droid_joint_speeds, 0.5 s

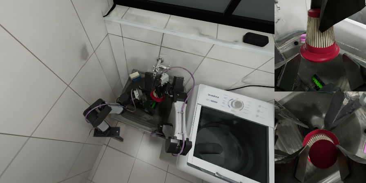R joints -7 59 62 -49 -35 -30, 266 -180 232, 64 50 -59, 61 -79 -2, 58. L joints -43 93 27 75 30 -5, 239 -116 183, 27 -95 15, -96 -27 0, 87. Camera -128 -37 970, 46 2 -89, 1 -100 -2

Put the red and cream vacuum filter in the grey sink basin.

[0.00, 0.00, 0.00, 0.00, -0.01, 0.00, 0.66, -0.12, 0.16, 0.22, -0.08, -0.12, 0.02, 0.00]
